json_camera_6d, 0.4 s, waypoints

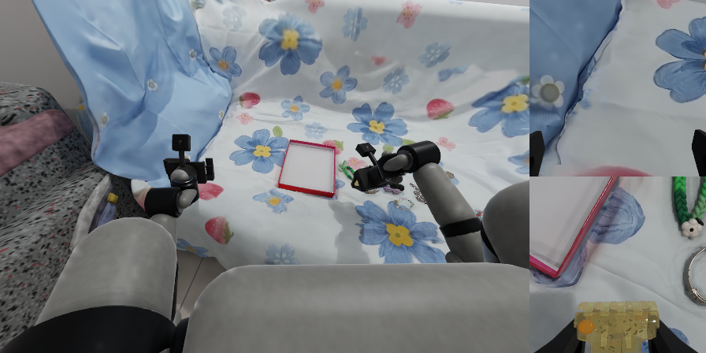R 320 25 688, -14 29 95, 96 -19 20, 36. L -219 -46 644, -2 -42 91, 100 -1 2, 89. Base. Camera 617, 1 -69 -72
{"right": {"position": [0.320, 0.025, 0.688], "rotation": [-0.235, -0.938, 0.256, 0.962, -0.187, 0.199], "gripper": 0.036}, "left": {"position": [-0.219, -0.046, 0.644], "rotation": [0.003, -0.909, -0.416, 1.000, -0.006, 0.020], "gripper": 0.089}, "base": [0.000, 0.000, 0.000]}

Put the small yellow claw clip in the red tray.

{"right": {"position": [0.223, -0.022, 0.755], "rotation": [-0.230, -0.941, 0.248, 0.962, -0.182, 0.202], "gripper": 0.000}, "left": {"position": [-0.219, -0.046, 0.644], "rotation": [0.003, -0.909, -0.417, 1.000, -0.006, 0.020], "gripper": 0.089}, "base": [0.000, 0.000, 0.000]}
